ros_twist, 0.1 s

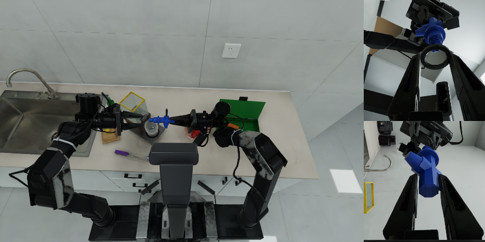R 282 14 372, -10 98 17, -8 -18 98, 20. L 269 140 390, 15 -97 -19, 42 -11 90, 32. Camera -95 -14 981, 52 -1 -85, 0 -100 1

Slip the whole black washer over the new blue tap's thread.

right_twist: {linear: {x: 0.000, y: 0.000, z: 0.000}, angular: {x: 0.00, y: 0.00, z: 0.00}}
right_gripper: {position: 0.000}
left_twist: {linear: {x: 0.002, y: -0.005, z: -0.001}, angular: {x: 0.00, y: 0.00, z: 0.00}}
left_gripper: {position: 0.000}
